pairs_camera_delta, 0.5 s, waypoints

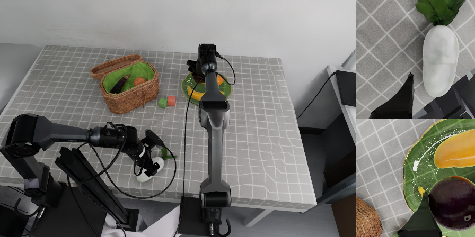R 103 -197 1088, -3 25 97, 87 48 -10, 62. L -117 174 877, 13 51 85, 69 57 -45, 82. Camera 897, 0 -57 -82

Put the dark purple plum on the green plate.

R: position x=+2 y=+14 z=+23 rotation rx=-1.9 ry=+0.3 rz=-0.2 grip=-41 | L: position x=+7 y=+8 z=+18 rotation rx=+0.1 ry=+0.9 rz=+0.3
